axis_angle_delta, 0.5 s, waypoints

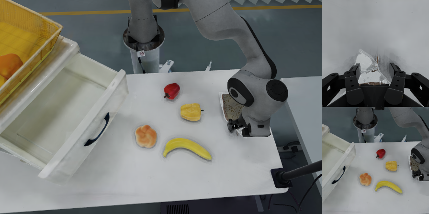R 625 380 23, -2 0 -100, -9 -100 0, 53. Camera 931 7 862, -47 5 -88, 9 100 1

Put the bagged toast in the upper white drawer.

position: 0.3 0.0 -0.2; rotation: -0.01 -0.65 0.76 2.1; gripper: 0.0
